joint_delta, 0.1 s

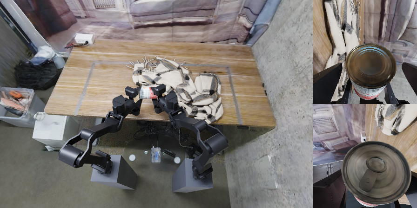R joints 31 96 41 42 -8 96, 390 18 168, 75 63 -20, -24 -2 -97, 62. L joints -20 81 28 41 8 -96, 373 84 172, 86 -47 -20, 24 2 97, 86. Camera -130 -31 942, 50 2 -87, 5 -100 0

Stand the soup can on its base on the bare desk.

R500500500500500500460 L521470479491510501499
